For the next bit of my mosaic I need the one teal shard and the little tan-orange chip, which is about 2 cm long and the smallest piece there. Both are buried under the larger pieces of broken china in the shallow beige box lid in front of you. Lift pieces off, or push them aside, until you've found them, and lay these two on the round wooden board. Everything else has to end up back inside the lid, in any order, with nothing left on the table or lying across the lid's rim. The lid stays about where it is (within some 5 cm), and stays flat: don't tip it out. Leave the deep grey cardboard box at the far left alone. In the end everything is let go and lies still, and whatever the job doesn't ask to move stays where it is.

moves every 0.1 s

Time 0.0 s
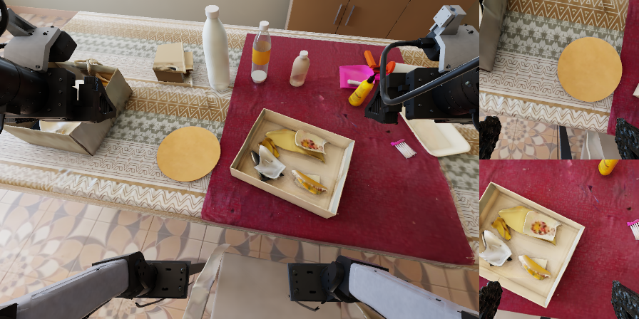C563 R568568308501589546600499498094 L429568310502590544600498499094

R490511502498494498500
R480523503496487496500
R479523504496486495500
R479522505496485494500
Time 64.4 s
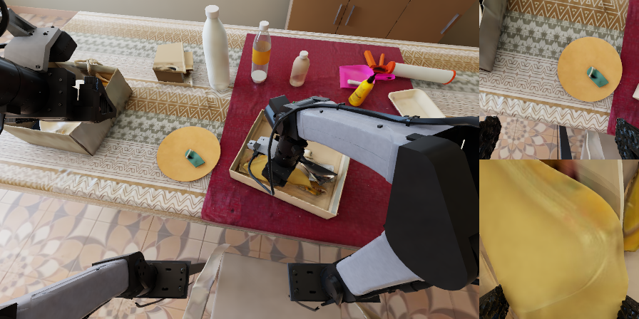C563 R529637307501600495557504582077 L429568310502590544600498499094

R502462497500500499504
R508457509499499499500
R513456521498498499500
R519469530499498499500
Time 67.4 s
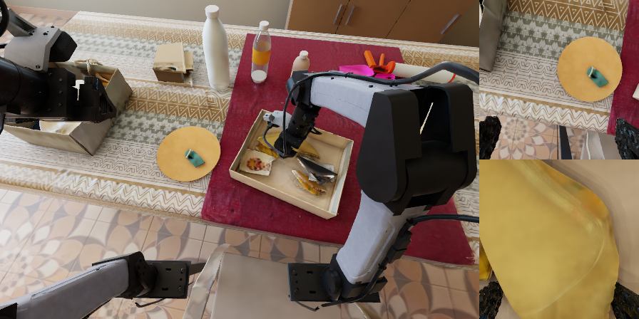C563 R541639333499600501558500581092 L429568310502590544600498499094

R502505498
R502505498
R502504498
R502504498
R502504498
R502504498
R502504498
R502504498
R502504498
R501504498
R502486496
R503467493498500499500
R506448489497499499500
R508431487
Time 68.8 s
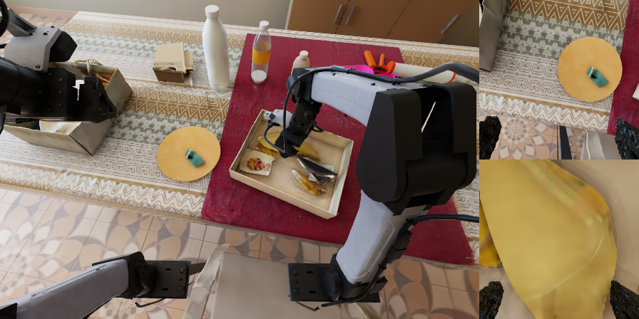C563 R541635332500600497558502581092 L429568310502590544600498499094

R515441484502490500494
R523455480505482501494
R530470472505477500488
R534482466503475500488
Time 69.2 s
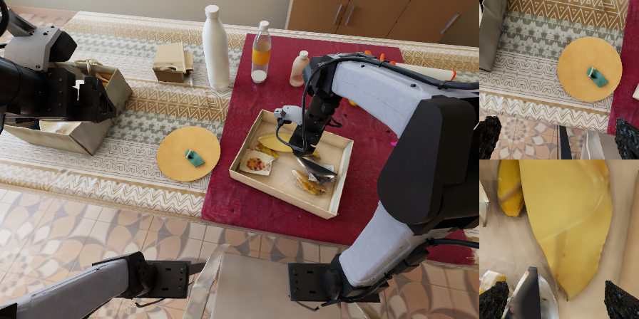C563 R548627325500600497548503588080 L429568310502590544600498499094

R526486474504478500492
R525485479506478500500
R523484483507479500500
R523484482506480500500
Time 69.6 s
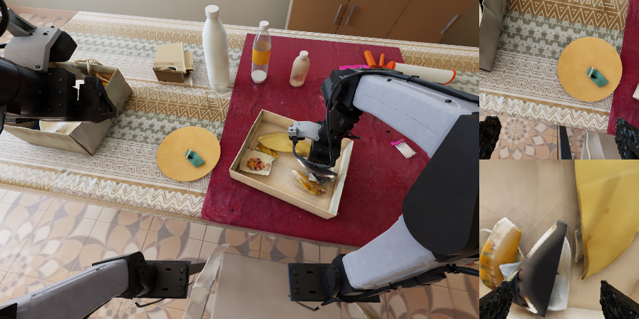C563 R556627315500600495531505595075 L429568310502590544600498499094

R521484485506483499500
R517485488506484499500
R514486490506486499500
R512486492506488500500
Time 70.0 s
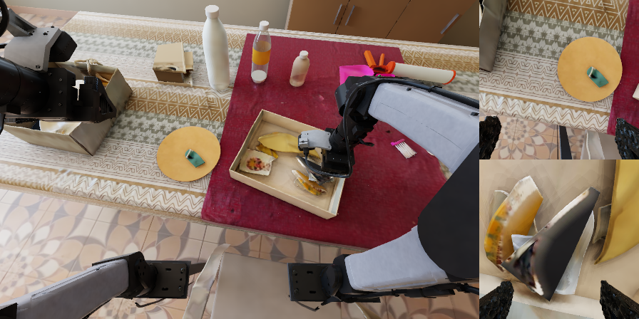C563 R562627310500600495519505598075 L429568310502590544600498499094

R510486494506491500500
R509486495506492499500
R507486495505493499500
R507486495505493499500
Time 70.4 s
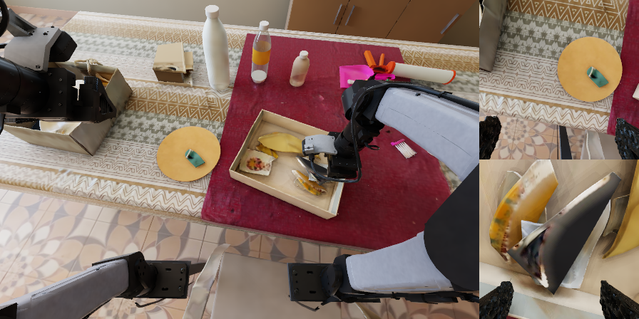C563 R564627308500600495513505599075 L429568310502590544600498499094

R506486497505495500500
R503487497504499500500
R500488498502502500500
R499488498502502500500
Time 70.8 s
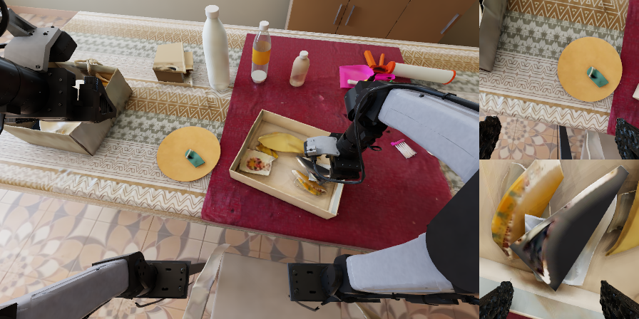C563 R565627308500600495511505599075 L429568310502590544600498499094

R499488498
R499488498
R499488498
R499488498
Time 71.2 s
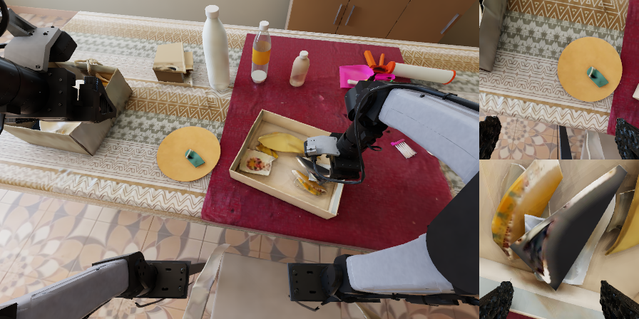C563 R565627307500600495512505599075 L429568310502590544600498499094

R499489498
R499492499
R500495500
R500498502
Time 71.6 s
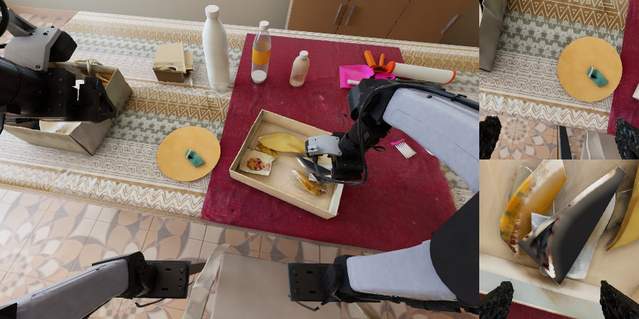C563 R565625306500600496513504599075 L429568310502590544600498499094

R500498503
R500498503
R500498503
R500498504
R500498504
R500498504
R500498504
R500498504
R501499503
R501500502
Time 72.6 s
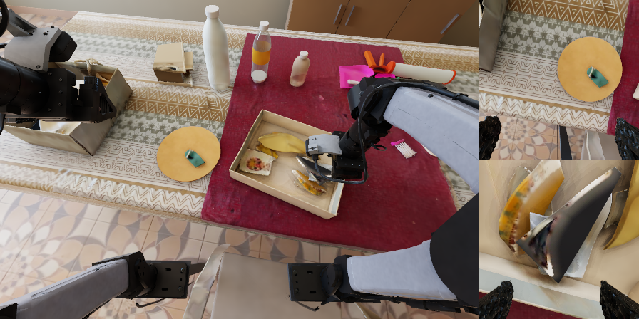C563 R565624307501600496513504599075 L429568310502590544600498499094

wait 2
R502515502
R503529503502499500500
R504536504
R504541500
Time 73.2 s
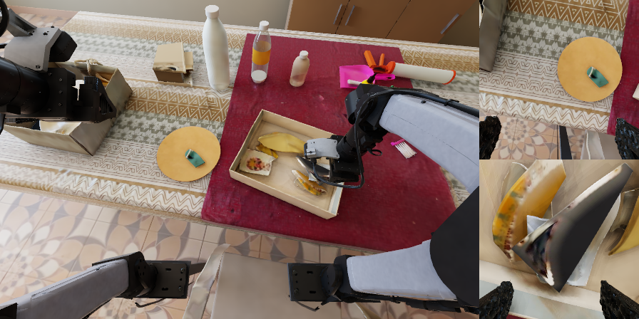C563 R565629306501600497513503599075 L429568310502590544600498499094

R504538502
R503533502
R502530502
R502528502500499500500
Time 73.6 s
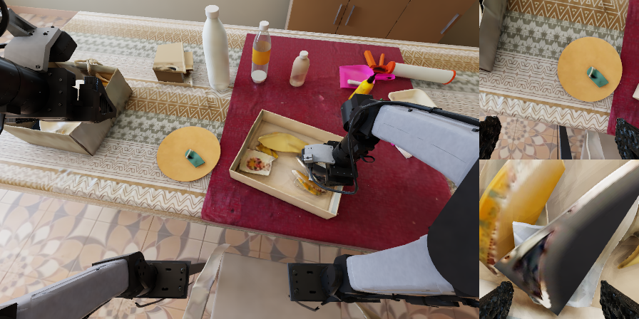C563 R565635307501600499514501599075 L429568310502590544600498499094

R501527500
R501526498
R501523497
R500515495
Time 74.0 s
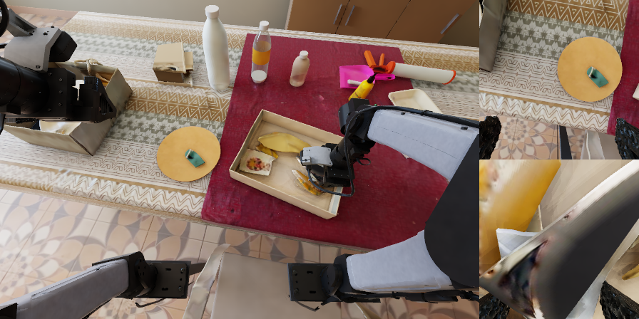C563 R565638307501600499514500599075 L429568310502590544600498499094

R500508494497499501500
R500508494497499501500
R500508494497499501500
R500509494497499501494
R500509494497499501494
R500509493497499501488
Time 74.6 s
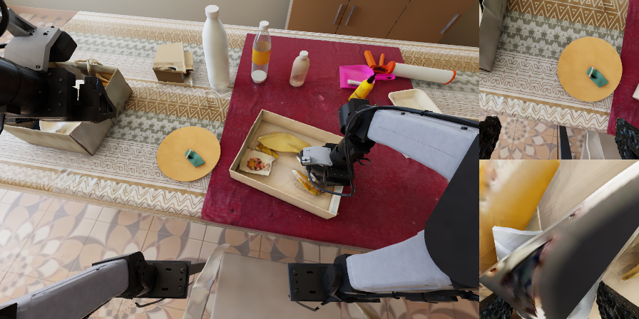C563 R565638307501600499514500599069 L429568310502590544600498499094

R500509493497499501488
R500509493497499501488
R500509493497499501494
R500509493497499501494
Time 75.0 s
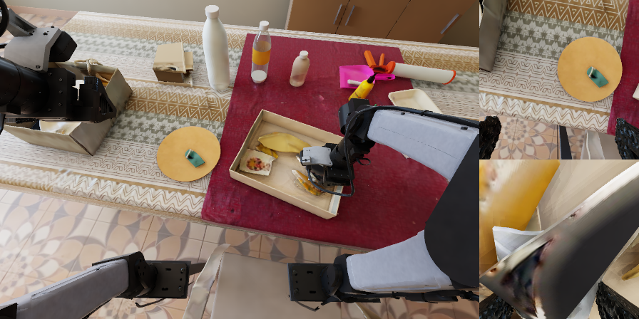C563 R565638307501600499514500599069 L429568310502590544600498499094

R500509494497499501494
R500509494497499501504
R500508494497500501500
R500508494497500501500
R500508494497500501500
R500508494497500501500
R500508494497500501500
R500508494497500500500
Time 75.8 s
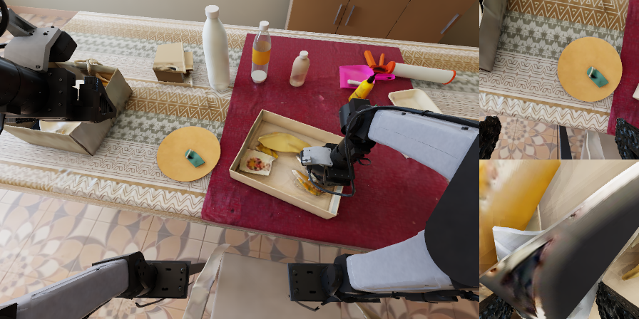C563 R565638307501600500513500599069 L429568310502590544600498499094

R499508494497500500500
R500508494497500500500
R499493492497500500500
R499479490496500500500
R500470493496499500500
R502462496496499500500
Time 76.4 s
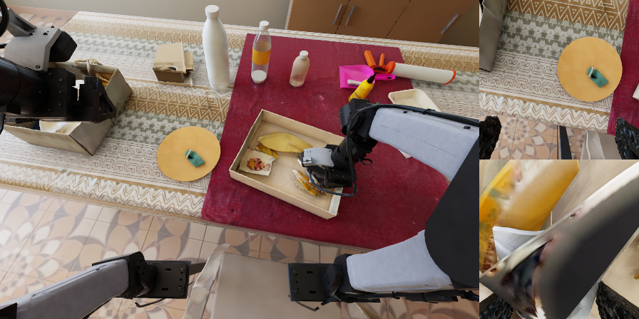C563 R565636305500600494513506599069 L429568310502590544600498499094

R506468516499499500500
R510479531500499500500
R512490538
R511496538
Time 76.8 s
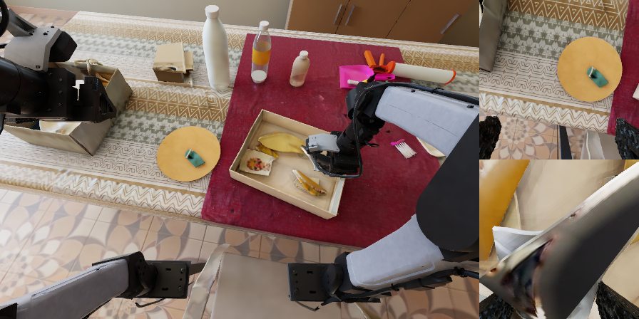C563 R569633314499600493513507599069 L429568310502590544600498499094

R509500536503499499500
R507501535507499498500
R506501530508499498500
R504504524508499498500
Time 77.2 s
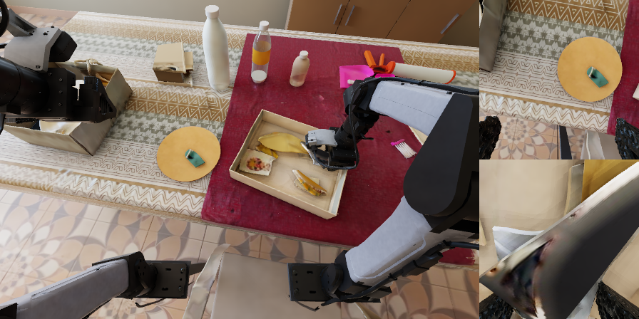C563 R570637319499600492513508599069 L429568310502590544600498499094

R503505520507499498500
R501508515506500498500
R500511513505500499500
R500513511504500499500
R500514510504500499500
R500509509504500499500
R499504508504500499500
R499504508504500499500
R499504508504500499500
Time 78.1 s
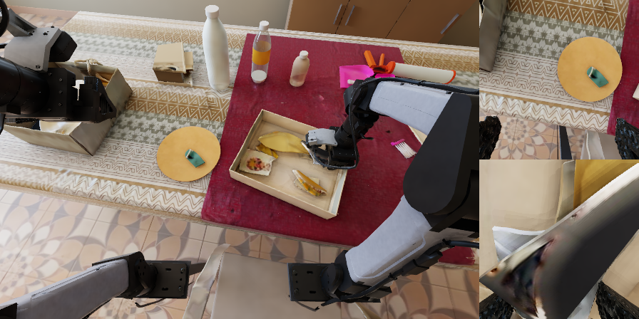C563 R571637320499600493513507599069 L429568310502590544600498499094

R500504509504500499514
R500504509504500499512
R499503509504500499507
R499500509504500499500
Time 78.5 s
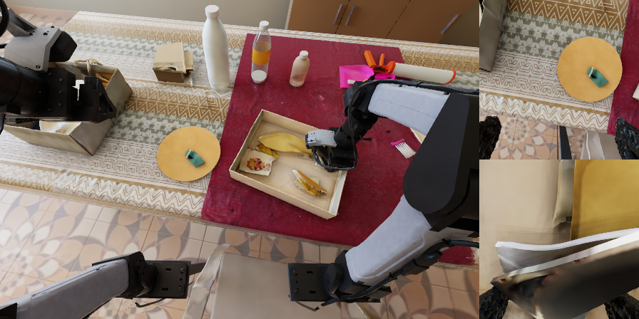C563 R571638320500600494513506599081 L429568310502590544600498499094

R499500508503500499500
R499499508503500499500
R499499508503500499500
R499499508503500499500
R499499508503500499500
R499499508503500499500
R499499508503500499500
R499499507
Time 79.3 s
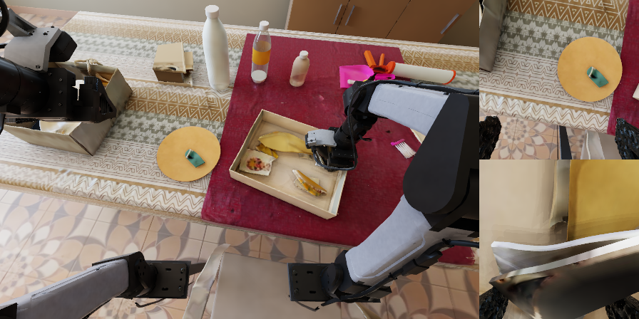C563 R571638321500600495513505599081 L429568310502590544600498499094

R500499506
R500499505
R500499504
R500499504
R500499504
R500499504
R500499504
R500499504
R500499504
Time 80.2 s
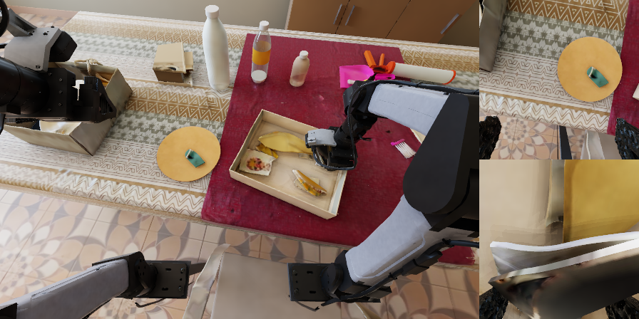C563 R571638321500600496513504599081 L429568310502590544600498499094

R500499503
R500499502
R499499502
R499499502
R499499502
R499499501
R499499501
R499499501
R499499501
R499499501
R499499501
R499481498
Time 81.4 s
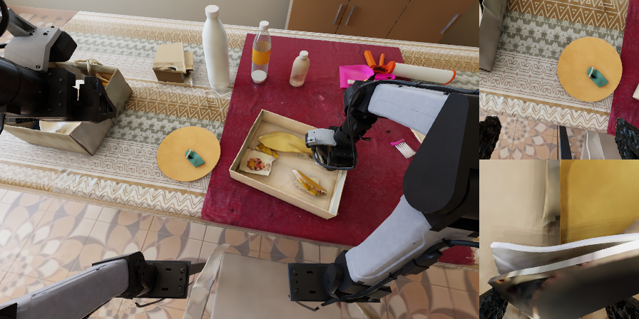C563 R571638322500600496514504599081 L429568310502590544600498499094

R499463494499500500500
R498445491
R495432486498500500500
R487445479500508500494
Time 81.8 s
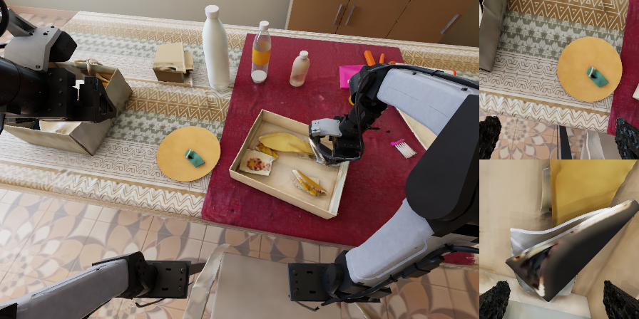C563 R571627323501600499514501599079 L429568310502590544600498499094

R479466473501516500494
R471487462500522501491
R468499456499524501493
R478499468500520501500
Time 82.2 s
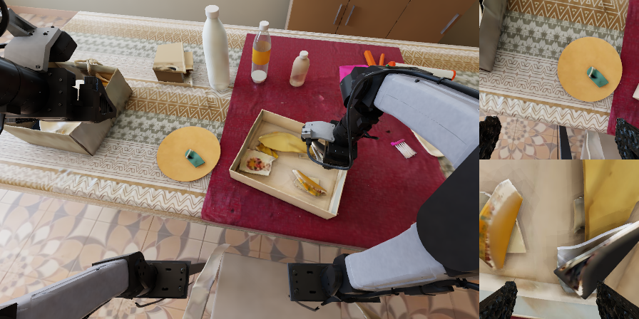C563 R562624313501600497530503595069 L429568310502590544600498499094

R480497476502520500500
R482497479503519500500
R480499475502518500500
R482497477503516500500
